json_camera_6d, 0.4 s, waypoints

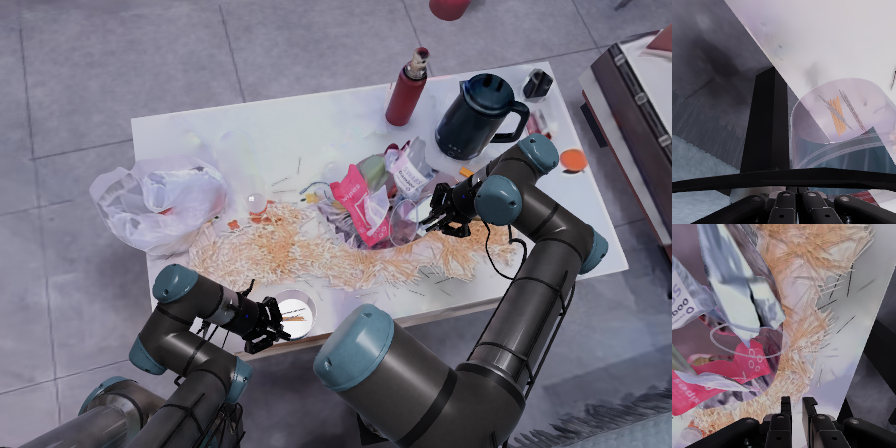R 216 1 1076, -47 42 78, 34 90 -27, 13. L -118 252 1067, 60 47 65, 33 -88 32, 4. Camera 1236, 9 -32 -94
{"right": {"position": [0.216, 0.001, 1.076], "rotation": [0.811, -0.138, 0.569, 0.344, 0.898, -0.273], "gripper": 0.013}, "left": {"position": [-0.118, 0.252, 1.067], "rotation": [-0.723, -0.020, 0.691, 0.335, -0.885, 0.324], "gripper": 0.004}}

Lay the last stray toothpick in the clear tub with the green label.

{"right": {"position": [0.216, 0.001, 1.076], "rotation": [0.812, -0.138, 0.568, 0.344, 0.899, -0.273], "gripper": 0.013}, "left": {"position": [-0.145, 0.294, 1.111], "rotation": [-0.721, -0.019, 0.692, 0.335, -0.885, 0.324], "gripper": 0.000}}
